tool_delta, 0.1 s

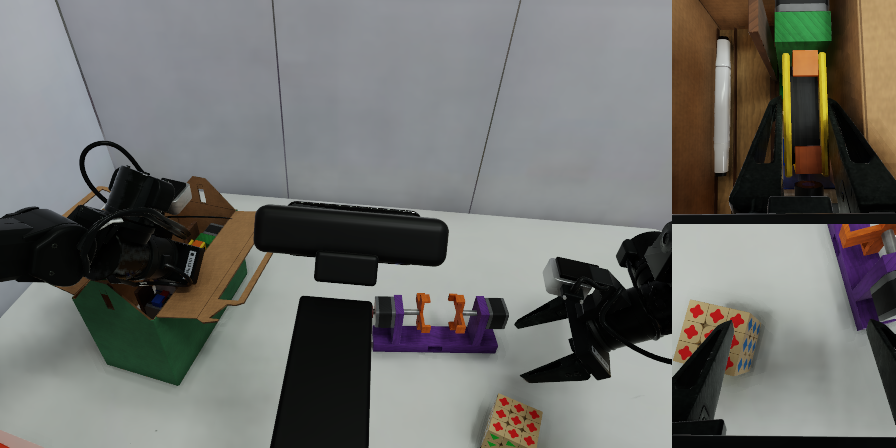R 255 485 348, -70 69 15, 26 5 96, 81. L -223 460 480, 15 71 69, 96 5 -27, 24. Camera 593, 0 63 78, 100 0 0

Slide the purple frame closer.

R484464497491499508501 L493501505498498500476
